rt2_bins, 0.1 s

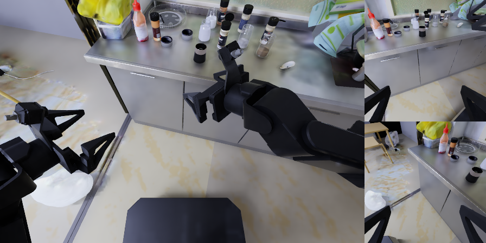R 483 -29 195, 69 59 -42, 65 -76 0, 99. L 390 216 170, 77 -53 -35, -57 -82 -1, 99. Base. Camera 216 25 488, 50 -1 -86, 0 -100 1

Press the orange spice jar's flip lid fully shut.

0 128 128 128 128 128 128 3 128 128 128 128 128 128 3 132 129 127
